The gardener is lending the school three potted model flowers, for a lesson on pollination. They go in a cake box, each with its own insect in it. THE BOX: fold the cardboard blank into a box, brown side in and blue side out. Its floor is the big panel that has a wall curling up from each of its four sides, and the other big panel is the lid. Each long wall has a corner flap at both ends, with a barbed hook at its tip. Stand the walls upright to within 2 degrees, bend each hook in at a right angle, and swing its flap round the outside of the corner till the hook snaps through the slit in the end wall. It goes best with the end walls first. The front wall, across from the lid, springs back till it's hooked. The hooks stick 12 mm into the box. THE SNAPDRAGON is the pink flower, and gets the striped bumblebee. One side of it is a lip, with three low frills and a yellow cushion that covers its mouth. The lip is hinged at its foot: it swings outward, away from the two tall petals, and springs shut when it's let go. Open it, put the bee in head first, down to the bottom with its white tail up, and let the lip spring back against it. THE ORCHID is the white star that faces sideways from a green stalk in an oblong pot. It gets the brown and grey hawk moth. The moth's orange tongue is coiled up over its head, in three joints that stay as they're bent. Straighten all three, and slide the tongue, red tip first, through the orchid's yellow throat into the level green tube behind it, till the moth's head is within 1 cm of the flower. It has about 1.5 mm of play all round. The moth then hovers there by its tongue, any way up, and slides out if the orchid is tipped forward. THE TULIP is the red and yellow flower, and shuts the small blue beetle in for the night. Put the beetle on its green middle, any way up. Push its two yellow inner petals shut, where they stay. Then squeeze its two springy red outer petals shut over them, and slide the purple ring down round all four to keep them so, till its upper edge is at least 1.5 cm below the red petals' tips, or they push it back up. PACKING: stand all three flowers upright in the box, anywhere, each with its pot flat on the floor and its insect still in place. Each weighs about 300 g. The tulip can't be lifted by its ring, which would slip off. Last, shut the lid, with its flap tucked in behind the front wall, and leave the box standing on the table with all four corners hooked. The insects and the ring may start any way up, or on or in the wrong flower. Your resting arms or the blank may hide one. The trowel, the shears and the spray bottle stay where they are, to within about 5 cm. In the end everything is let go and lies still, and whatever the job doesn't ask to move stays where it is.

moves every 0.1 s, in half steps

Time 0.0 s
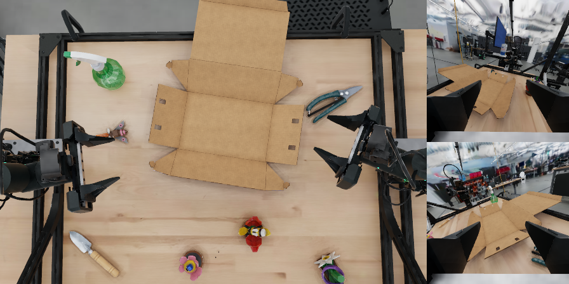C584 R552676272411520541545524586080 L443665257598501521521482404080

R488506479527484475460 L520512466525516525460
R477510455552468450460 L542526430550532550460
R471510442567456441460 L552528414561546560463
R472512446567454443477 L553528412559550559483
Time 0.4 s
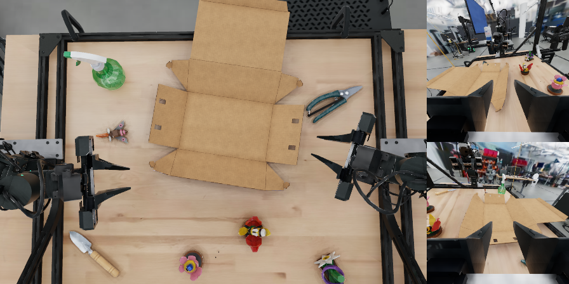C584 R548678264412536531525480595032 L450669244596529503498517401034

R472512446567450447489 L553530412556556559494
R472514444564446449500 L553532410554562557500
R472514444564442451500 L553534412548566556500
R474514447564440453500 L551532407544570555500
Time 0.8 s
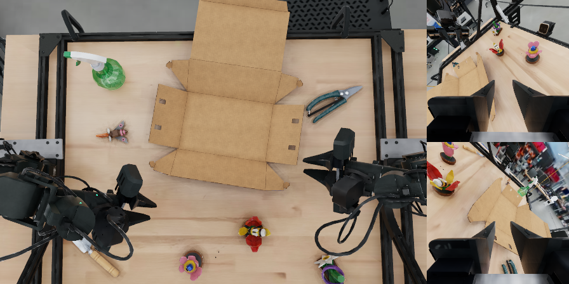C584 R542681253419556518475439576026 L461677226571568482445537425031

R474514447561436457500 L552534403536574555500
R474514445561432459500 L552534401530578554500
R474512447559430461500 L552534403520578553500
R474512445557428462500 L550534403512578554500
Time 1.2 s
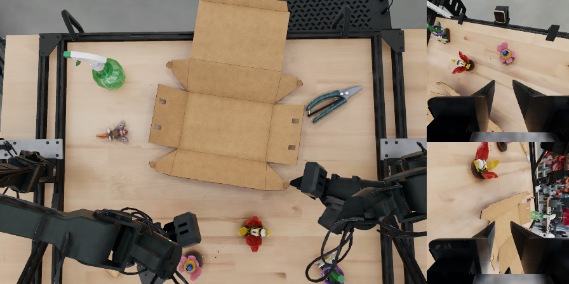C584 R537684242431572508431432524026 L471684207525592469406517472031

R474512447555424464500 L542526418505564545500
R476514447551422464500 L534520435500550536500
R476512447548420467500 L518512468500526520500
R476514447546418467500 L505504491499508506500
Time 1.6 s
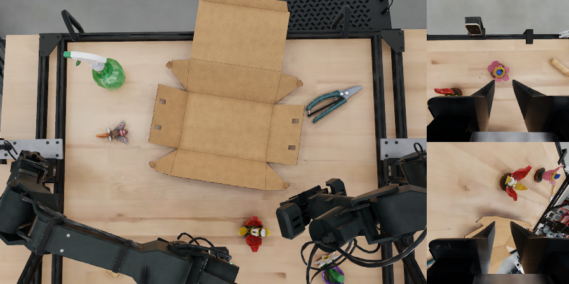C584 R532686231448586502421453461026 L476688196495594466400495501031

R474512447542416469500
R476512447540414468500
R476512447536412470500
R476512447534410470500
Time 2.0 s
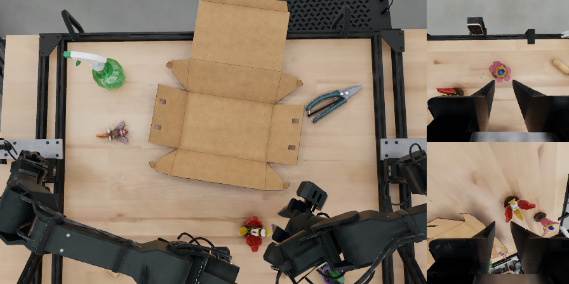C584 R527689221468595500454484412026 L477688196496594466400496500031

R476512449530412471500
R485506470516448484500
R497502488505484495500
hold
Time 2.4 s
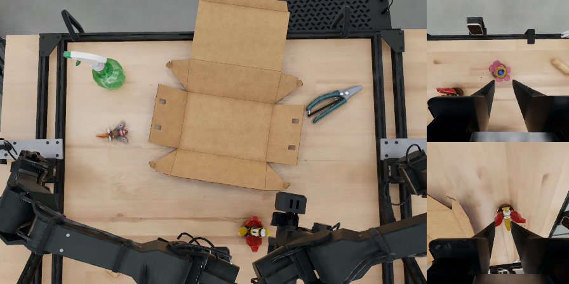C584 R525690215478598500482496402026 L477688196496594466400496500031

hold
hold
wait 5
L499498494513524493495
L499494490526546485495
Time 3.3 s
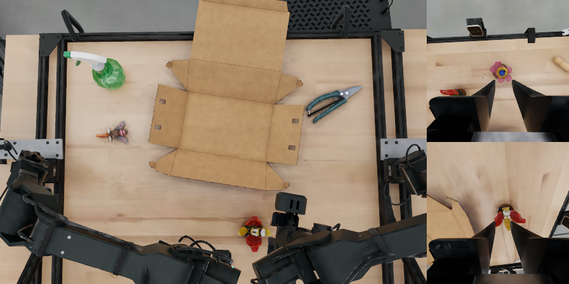C584 R525690215478598500482496402026 L477687196496595471400499510028

L498492486532560482500
L499492488532560482500
R494512485504486500500 L500494486530558481500
R487524470508472499500 L499492488530558481500
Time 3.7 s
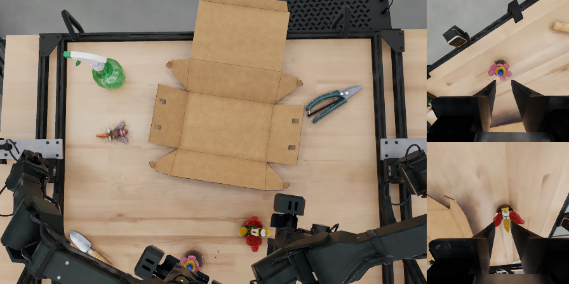C584 R525692214478598501488498401026 L476686193500600493414504551026

R484544478506478499500 L499494488530558481500
R485554492502492500500 L499494488532560482500
R488556503 L503514492526546485500
R488550501 L509532495517530490500
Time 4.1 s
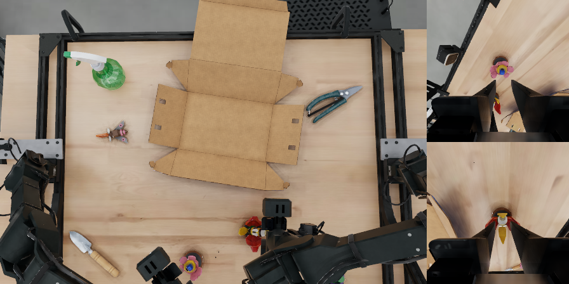C584 R522702212479598501495500400026 L476687191511599508438500579026

R492538499 L510550501506514497500
R494528501 L510556503
R498514502 L509548505
R500504500 L506534503
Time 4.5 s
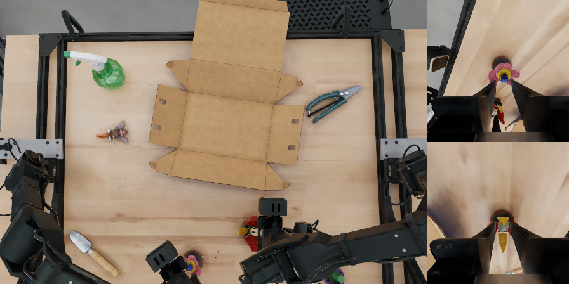C584 R521706212478598501495500400025 L478697192512599509441499581026

R502504500 L504516502
L502506500
L500500498
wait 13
R502500500499500494500 L498504500
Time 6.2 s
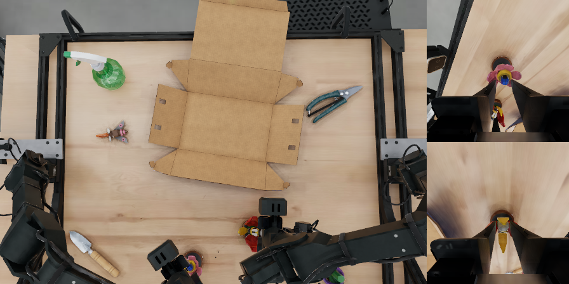C584 R521706212478598501495500400024 L478698192512599509442499581026

R500500500499500488500 L498506502
R498500500500500484500 L500506502
R500498500498500484500 L500506502
R500498500499500490500
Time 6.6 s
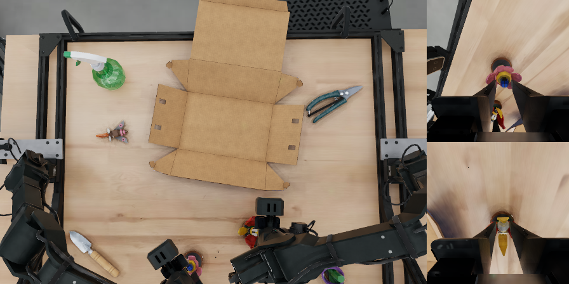C584 R521706212488599500495500400023 L478699192512599510442499581026

hold
hold
hold
hold
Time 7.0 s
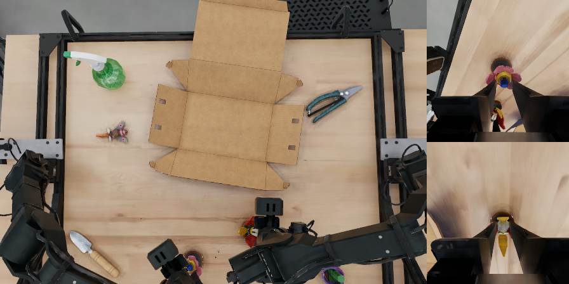C584 R521706212489599500495500400023 L478699192512599509442499581026

R498498500500500500477 L500500500500498500474
R500500498498500500477 L500500500500498500474
R500498498500500500483 L500500500500500500487
R500500500500500500483 L500500500500500500488
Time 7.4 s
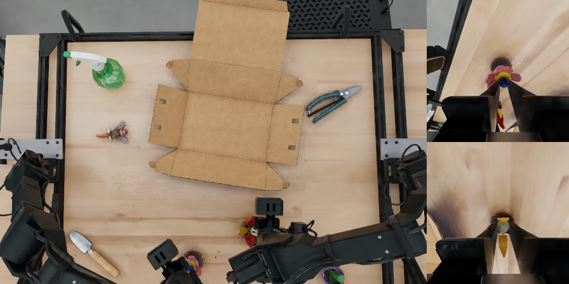C584 R521707212490599500495500400017 L478699192512599509441499581013

R498500500500500500483 L500502500500500500488
L500500502500500500488
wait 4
R506468499
R512436499
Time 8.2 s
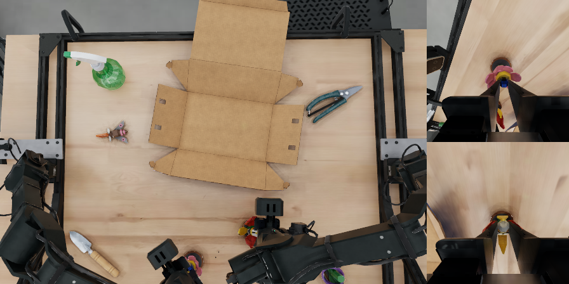C584 R521703212490600500495500400017 L478699192512599509441500581013

R511422511493526505490
R507428523487554511490
R503456541482578514490
R502478551478588514490
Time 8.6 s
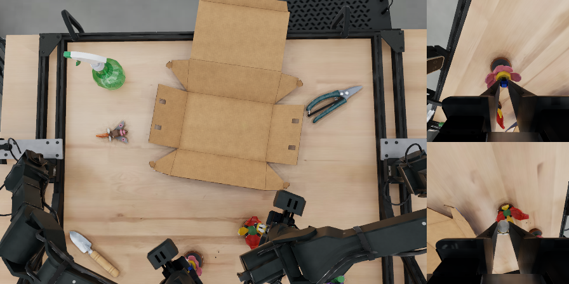C584 R523691217483599498457491410017 L478699192512599509441500581013

R501492557474592515490
R499490558472592515490
R501492559470592515490 L508476503498494498490
R499490556470592515490 L513454510496488498490
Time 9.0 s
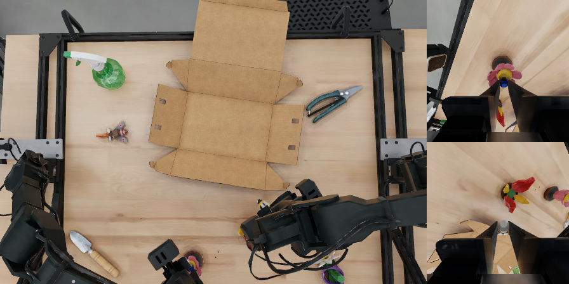C584 R523690229470595495414471457017 L479697193513599509440501580013

R499490556468590514490 L555462529481462490490
R501490559466588516490 L589484547470438484490
R501490559464588516490 L614494558462426481490
R501490559462588518490 L614496558462428483490
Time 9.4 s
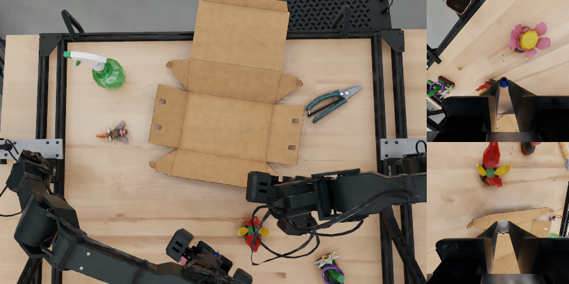C584 R523688241458590497412459523017 L497693202522598498414520546013

R501490559458586517490 L603498552463434486490
R501492559457584519490 L597498550467440486490
R501490561455584521490 L576496539473454489490
R501490561453584521490 L559496529479464491490
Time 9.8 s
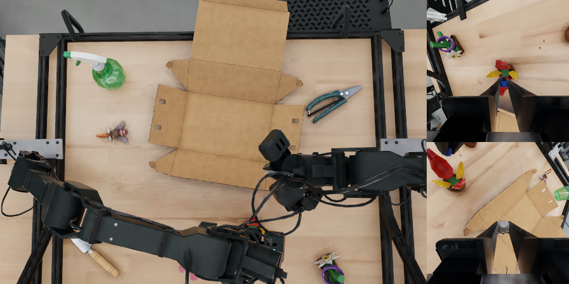C584 R523686253445583501449465578017 L514693212533594490406534505013

R503490561451582522490 L529498513489482495490
R501488559451580524490 L510500503496494498490
R501490561451576524490
R501488559451572526490
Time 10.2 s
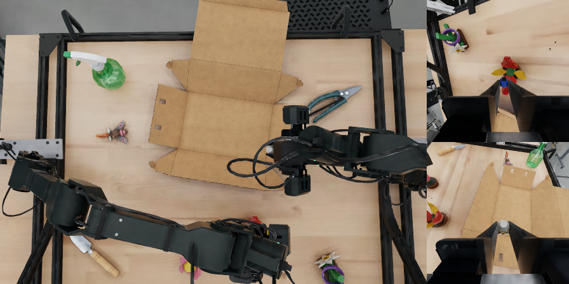C584 R523684265435575509504492600017 L517694213535593489406535498013

R502494534470542517490
R501498510491514505490
hold
hold
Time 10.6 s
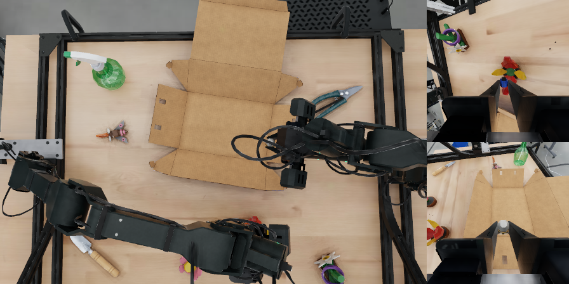C584 R523684267432573510516501599017 L517694213535593489406535498013

hold
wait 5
L502524498
L508544499
L508560499
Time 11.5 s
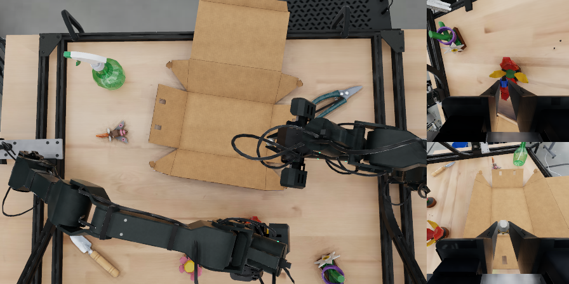C584 R523684268432573511516501599017 L517699212535593488406535498013

L504562498
L502550500
L502536500
L500516500
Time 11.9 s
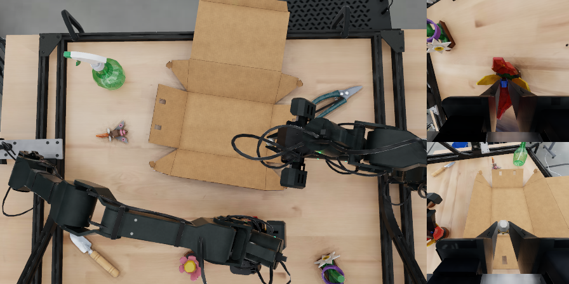C584 R523684268432573511516501599017 L517708212535593489406535498013

L500506498
hold
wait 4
L500500500500500500514
L498502500500500500508
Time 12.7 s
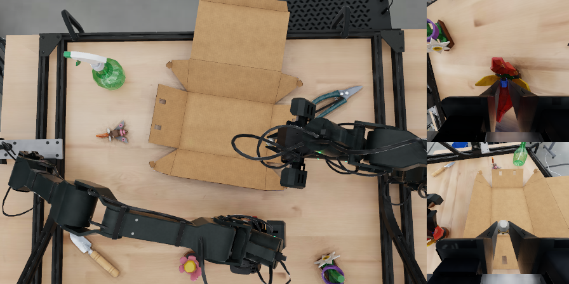C584 R523684268432573511516501599017 L518708212535593488407535498018

L500500500500500500506
hold
hold
hold
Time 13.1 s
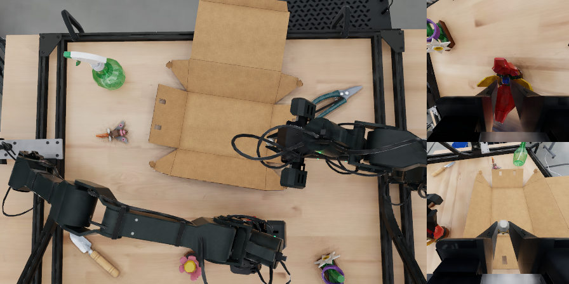C584 R523684268432573511516501599017 L518708212536593488407536498021

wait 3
L492462503
L483426504
L448420482489478511500
L410438459477454523500
